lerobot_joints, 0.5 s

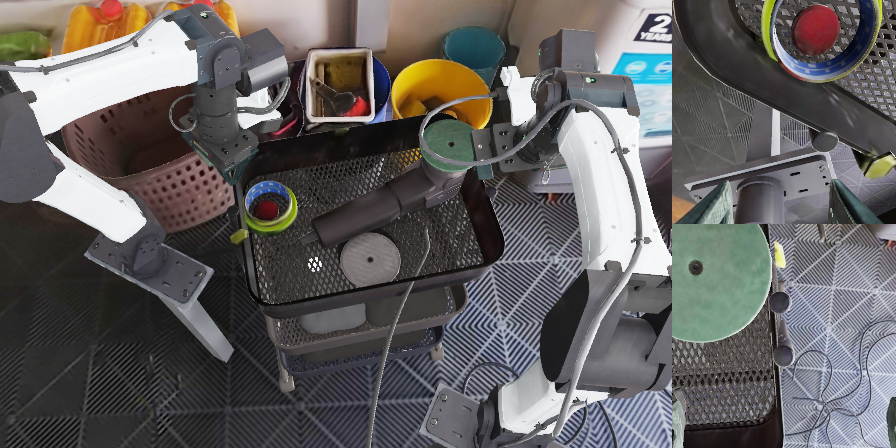R joints 22 96 90 -66 -4 -13, 341 -161 196, 25 18 -95, 58 -81 0, 98. L joints -25 77 64 -86 2 -7, 156 229 154, -16 3 -99, -30 -95 2, 48. Camera -160 -132 885, 38 20 -90, 46 -89 0
{"right_j1.pos": 21.8, "right_j2.pos": 96.3, "right_j3.pos": 89.7, "right_j4.pos": -65.9, "right_j5.pos": -4.1, "right_j6.pos": -13.3, "right_grip.pos": 100, "left_j1.pos": -25.1, "left_j2.pos": 77.4, "left_j3.pos": 64.3, "left_j4.pos": -86.1, "left_j5.pos": 2.1, "left_j6.pos": -7.5, "left_grip.pos": 48}

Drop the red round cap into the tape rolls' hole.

{"right_j1.pos": 21.8, "right_j2.pos": 96.3, "right_j3.pos": 89.7, "right_j4.pos": -65.9, "right_j5.pos": -4.1, "right_j6.pos": -13.3, "right_grip.pos": 100, "left_j1.pos": -23.0, "left_j2.pos": 73.5, "left_j3.pos": 59.1, "left_j4.pos": -85.9, "left_j5.pos": 0.7, "left_j6.pos": -4.5, "left_grip.pos": 49}
